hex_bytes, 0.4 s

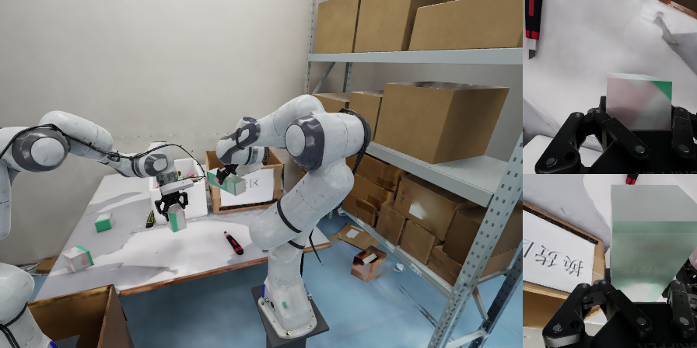R -160 506 1046, -36 87 33, -68 0 -73, 61. L -390 653 969, 11 99 -13, -76 0 -65, 69. Camera 808, 0 41 91, 100 0 0

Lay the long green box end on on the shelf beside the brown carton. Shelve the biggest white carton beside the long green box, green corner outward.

85260869289F7FF93E50F9946438758367F3715AC2
